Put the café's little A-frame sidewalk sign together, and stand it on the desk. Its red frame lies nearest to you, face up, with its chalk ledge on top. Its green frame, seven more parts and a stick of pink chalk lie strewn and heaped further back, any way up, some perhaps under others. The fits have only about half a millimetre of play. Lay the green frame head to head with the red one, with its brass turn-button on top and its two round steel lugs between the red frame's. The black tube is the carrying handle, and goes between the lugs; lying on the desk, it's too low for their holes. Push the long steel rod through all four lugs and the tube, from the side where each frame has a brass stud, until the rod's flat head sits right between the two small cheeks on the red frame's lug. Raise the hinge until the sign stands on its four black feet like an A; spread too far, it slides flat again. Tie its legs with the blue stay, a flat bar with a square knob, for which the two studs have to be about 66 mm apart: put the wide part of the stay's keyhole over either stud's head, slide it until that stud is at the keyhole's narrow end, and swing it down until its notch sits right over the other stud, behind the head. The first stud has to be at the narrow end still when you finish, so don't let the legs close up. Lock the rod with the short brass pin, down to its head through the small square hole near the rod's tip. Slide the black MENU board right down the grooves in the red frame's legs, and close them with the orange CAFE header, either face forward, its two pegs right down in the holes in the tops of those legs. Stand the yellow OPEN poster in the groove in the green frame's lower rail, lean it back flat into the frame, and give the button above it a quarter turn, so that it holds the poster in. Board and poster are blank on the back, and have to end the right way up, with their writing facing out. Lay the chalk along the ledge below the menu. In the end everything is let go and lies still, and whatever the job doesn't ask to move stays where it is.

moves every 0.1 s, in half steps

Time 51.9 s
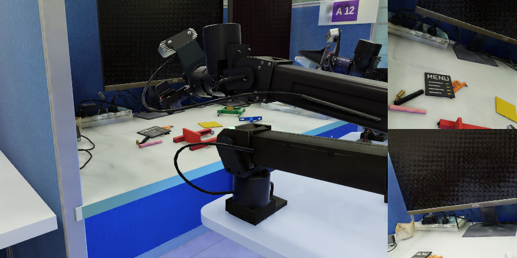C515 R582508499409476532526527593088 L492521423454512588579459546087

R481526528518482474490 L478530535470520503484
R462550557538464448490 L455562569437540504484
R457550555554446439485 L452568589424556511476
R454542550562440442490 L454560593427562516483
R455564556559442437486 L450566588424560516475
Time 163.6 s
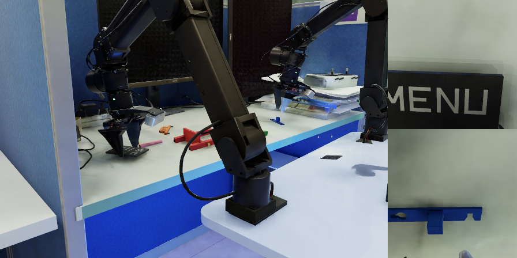C515 R578556524477597491522496403031 L463567436514599491473495404073

L505512502
L505506502
L507506501
L507506501
L504504500
L504502500
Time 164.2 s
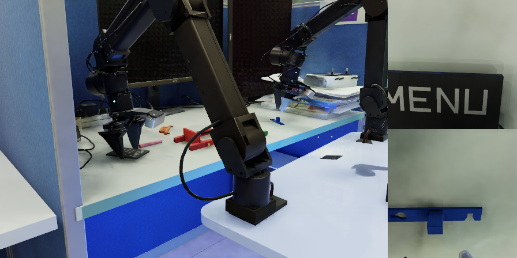C515 R578556524477597491522496403031 L463568436514599492472496404073

L504500500
L503500501
hold
hold
L500500500500500500514
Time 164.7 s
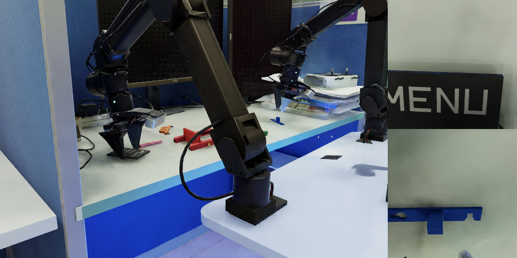C515 R578556524477597491522496403031 L463568436515599492472496404074

L500500500500500500509
L500500500500500500506
hold
hold
hold
L498474501
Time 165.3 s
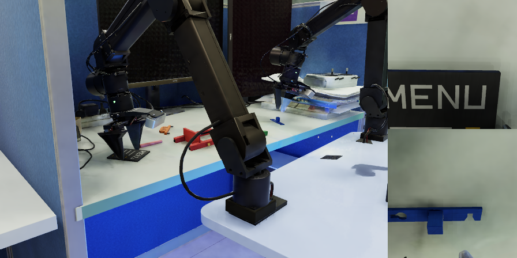C515 R578556524477597491522496403031 L463567436515599492472496404082

L496450500
L500442509502494499500
L507446517502490499500
L519470549504456495491
L530490581505426493491
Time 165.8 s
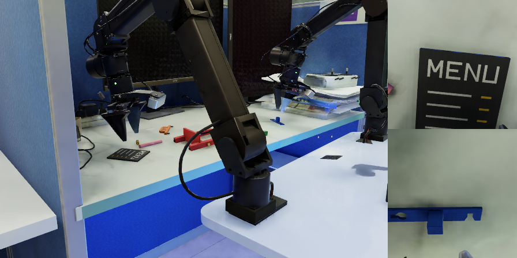C515 R578556524477597491522496403031 L464557443517598496488498401076

L535502599506410490487
L533502600506404490491
L530498602507402492488
L528498603507402492491
L529500605508402489488
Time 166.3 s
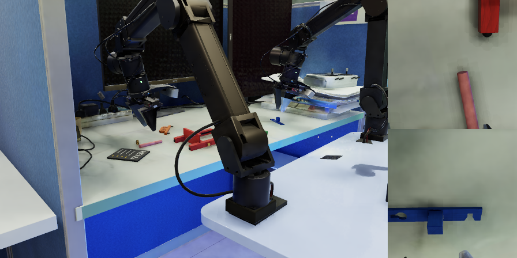C515 R578556524477597491522496403031 L472558466521597514556500417056

L527500606509402491491
L525498607509402491492
L523498606510400493500
L517498595508408494500
L513496588509416495500
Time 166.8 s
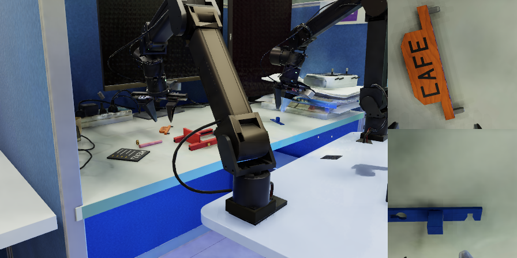C515 R578556524477597491522496403031 L478559488511595530597497474047

L502496554506448499500
L495494525504476500500
L491494509503490501500
L489496506504494503500
L492498506
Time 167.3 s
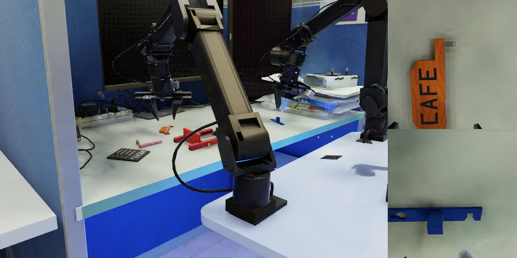C515 R578556524477597491522496403031 L479559492508595532599495490047

L492496506
L494494506
L496496505
L497496504
hold
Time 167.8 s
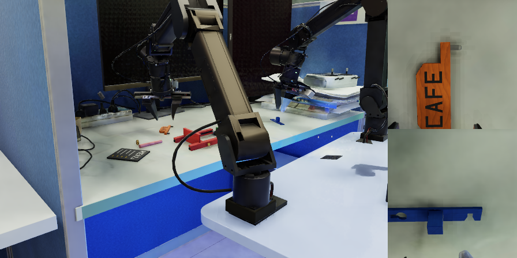C515 R578556524477597491522496403031 L478559493506594533599497491047

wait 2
L499502503
L501508506
L502512508
L501518506
L501522506
L502520508
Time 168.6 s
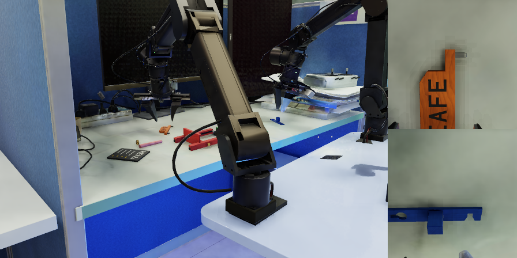C515 R578556524477597491522496403031 L478560495506594534600497491047

L502520508500500500500
L502518508
L501518506
L502522504
L504524503498500501500
